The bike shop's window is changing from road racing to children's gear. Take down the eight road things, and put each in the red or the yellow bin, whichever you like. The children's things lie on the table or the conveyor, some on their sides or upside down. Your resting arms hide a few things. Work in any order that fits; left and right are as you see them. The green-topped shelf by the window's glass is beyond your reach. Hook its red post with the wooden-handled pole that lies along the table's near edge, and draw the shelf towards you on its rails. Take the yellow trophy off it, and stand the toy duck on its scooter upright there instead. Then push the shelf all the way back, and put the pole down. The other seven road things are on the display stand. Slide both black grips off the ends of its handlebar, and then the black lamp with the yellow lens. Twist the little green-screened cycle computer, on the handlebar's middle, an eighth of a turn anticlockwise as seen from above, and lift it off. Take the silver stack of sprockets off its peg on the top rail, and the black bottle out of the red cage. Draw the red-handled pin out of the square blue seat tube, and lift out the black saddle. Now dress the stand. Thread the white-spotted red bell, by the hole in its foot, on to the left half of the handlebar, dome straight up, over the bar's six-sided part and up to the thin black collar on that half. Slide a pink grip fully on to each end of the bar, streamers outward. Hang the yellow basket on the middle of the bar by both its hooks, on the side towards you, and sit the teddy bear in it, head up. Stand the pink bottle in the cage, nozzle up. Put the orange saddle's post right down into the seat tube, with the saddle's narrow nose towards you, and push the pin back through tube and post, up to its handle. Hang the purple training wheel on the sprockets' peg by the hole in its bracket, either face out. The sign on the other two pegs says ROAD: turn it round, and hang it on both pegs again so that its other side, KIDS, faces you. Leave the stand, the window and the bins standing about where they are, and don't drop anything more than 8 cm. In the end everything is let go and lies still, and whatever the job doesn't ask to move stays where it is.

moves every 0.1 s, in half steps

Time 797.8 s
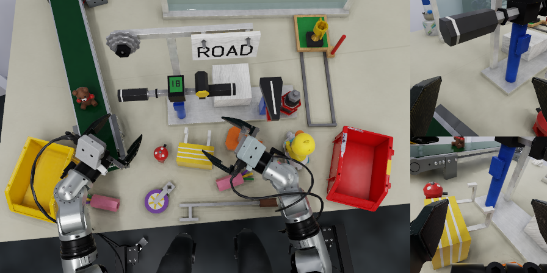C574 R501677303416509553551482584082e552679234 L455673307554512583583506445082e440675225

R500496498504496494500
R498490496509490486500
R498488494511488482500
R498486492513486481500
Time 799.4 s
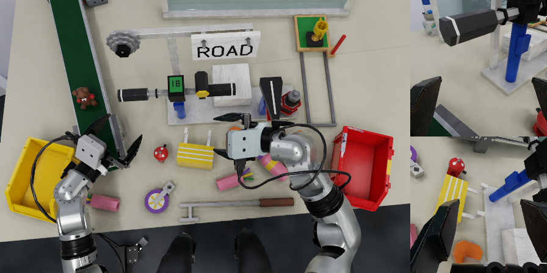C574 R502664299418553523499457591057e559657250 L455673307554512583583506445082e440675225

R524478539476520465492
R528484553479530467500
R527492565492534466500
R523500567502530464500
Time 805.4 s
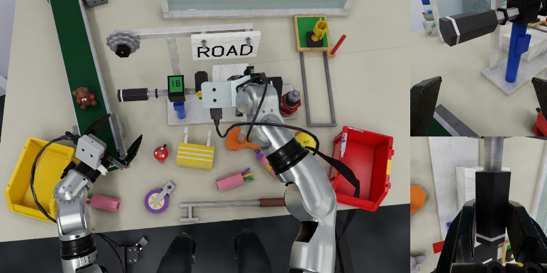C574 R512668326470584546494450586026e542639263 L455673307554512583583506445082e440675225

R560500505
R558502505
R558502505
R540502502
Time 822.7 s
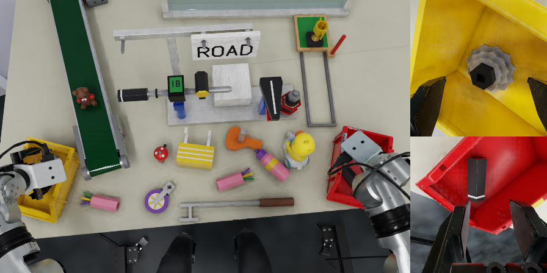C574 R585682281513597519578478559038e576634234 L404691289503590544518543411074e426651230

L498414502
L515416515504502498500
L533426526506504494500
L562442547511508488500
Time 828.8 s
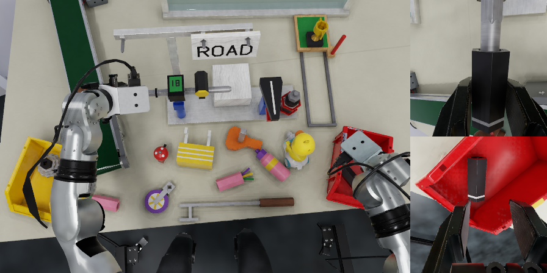C574 R585682281513597519578478559038e576634234 L455668324523583551503552414026e444641255

L440502493
L442502493
L444502493
L448502494
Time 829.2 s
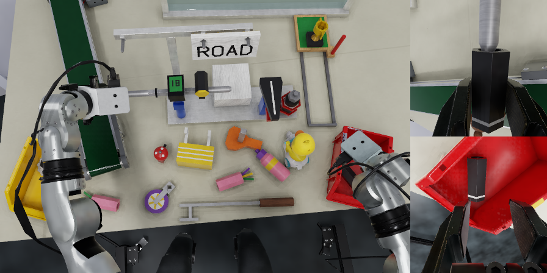C574 R585682281513597519578478559038e576634234 L445669323523583550505551414026e444639255

L466500494
L486498497
L496498498
L496496500
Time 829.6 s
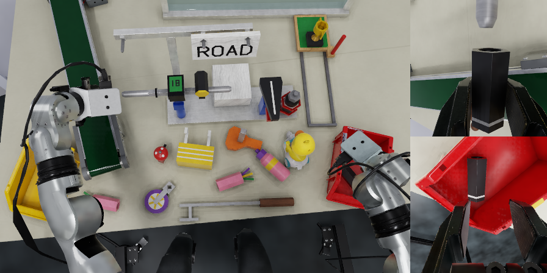C574 R585682281513597519578478559038e576634234 L443669323523583550505550414026e445637256

L498492500
L498494500
L500496498
L500496498
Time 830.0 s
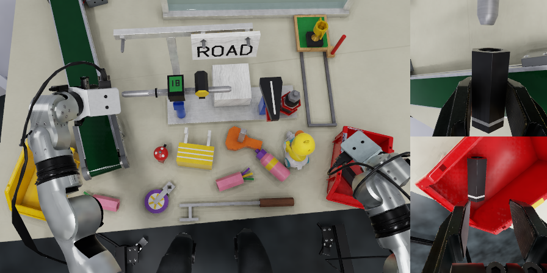C574 R585682281513597519578478559038e576634234 L442668323522584550504551414026e445637256

L504496500
hold
hold
hold
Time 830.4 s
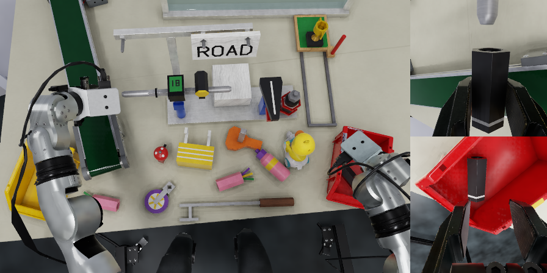C574 R585682281513597519578478559038e576634234 L442668323523584550504550414026e444637256

hold
L487504487498496496490
L469512475494492492490
L446518455491484486490
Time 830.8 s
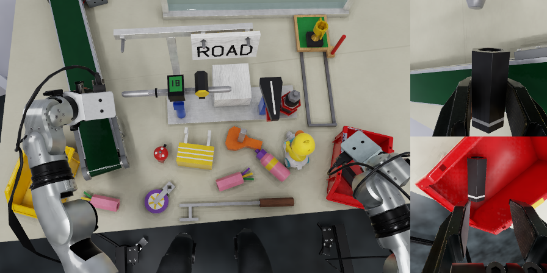C574 R585682281513597519578478559038e576634234 L439670319523584548508548413026e441639253

L436520447489480481490
L421520432489472481490
L415524426487468481490
L414518420487464487490
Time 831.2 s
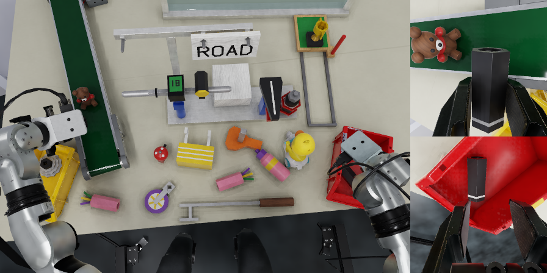C574 R585682281513597519578478559038e576634234 L424676307523587544528538412026e432642244

L420518420486464491490
L418514410484464499490
L426514409482468503490
L432508407476470509490
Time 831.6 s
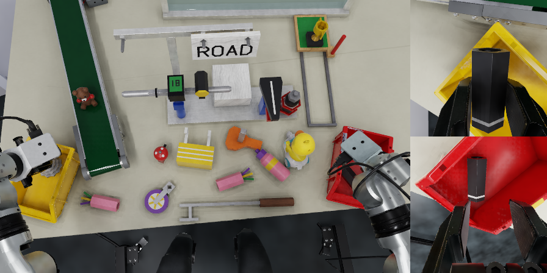C574 R585682281513597519578478559038e576634234 L410680290513592537545527415026e426642233

L444510409469474511490
L456520422469480511490
L461530432471482511490
L474544457482488507490
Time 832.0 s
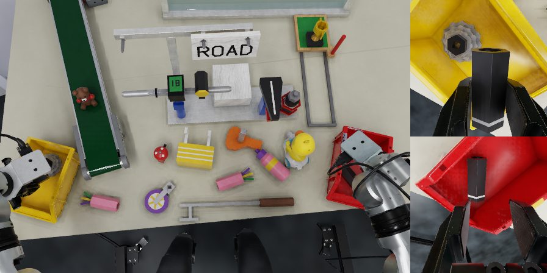C574 R585682281513597519578478559038e576634234 L404684278506597522553515416026e424640228

L479552477492492506490
L486556491498494504490
L488552493
L486542493
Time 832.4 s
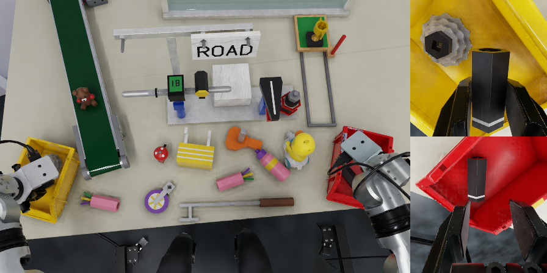C574 R585682281513597519578478559038e576634234 L404693277505598520553514417026e425644228

L482532491
L482528491
L482528489
L482520489
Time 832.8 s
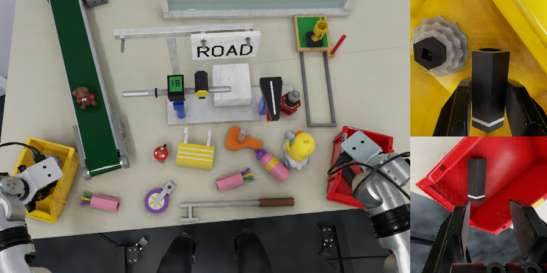C574 R585682281513597519578478559038e576634234 L404698278506598521554514417026e425646229

L483510487498496506490
L483502487498496504490
L483502487
L482500489
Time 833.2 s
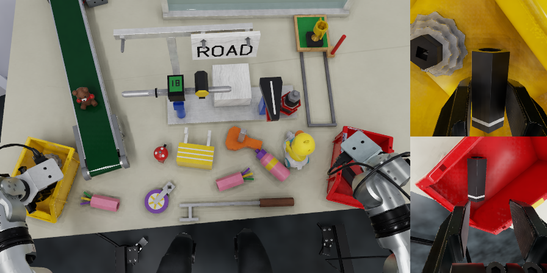C574 R585682281513597519578478559038e576634234 L404699277506598520554514417026e425646229

L484498491
L488498493
L492500494
L494500496
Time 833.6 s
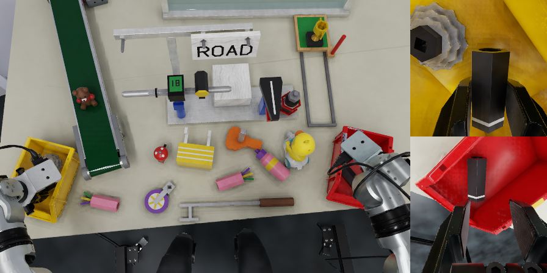C574 R585682281513597519578478559038e576634234 L402699276504598520555514417026e425646228

L496498498
L496498500
hold
L500498502500500502514
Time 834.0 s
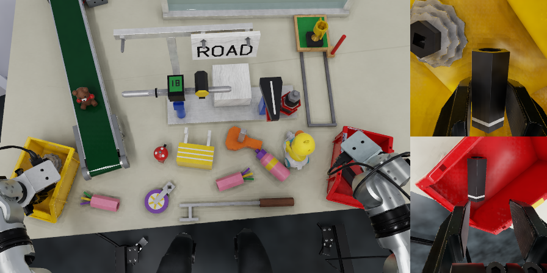C574 R585682281513597519578478559038e576634234 L402699276504598519555514418028e425646228

L500498502500502502514
L500498502500500500511
hold
hold
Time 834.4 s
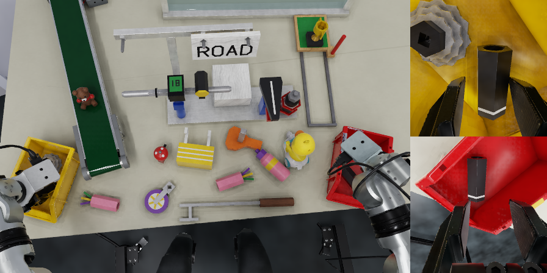C574 R585682281513597519578478559038e576634234 L402698276503598520555515418039e425646228

L502504498
L502504498
L502504498
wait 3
L500480498
L500456498
L500426500
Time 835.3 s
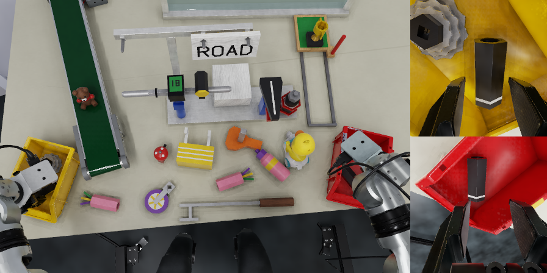C574 R585682281513597519578478559038e576634234 L401695275503598518555513417039e425644228

L502408506
L507420512504510506500
L513442515501520512500
L519464523501534522500
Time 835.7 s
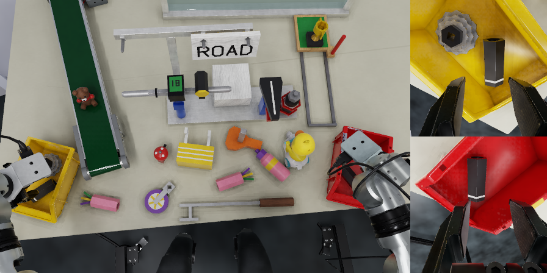C574 R585682281513597519578478559038e576634234 L403683277501598519548516414039e424639227

L521472529501542528500
L527478533503546532500
L528478537505548532500
L534482540505548530500
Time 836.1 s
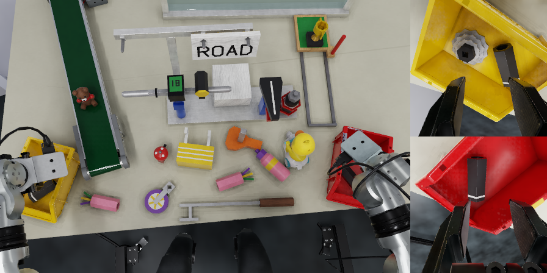C574 R585682281513597519578478559038e576634234 L408679283490597521520523405039e425638228

L536480542507546530500
L542484540507544526500
L546484540509544526500
L552484540511544523500e504492510
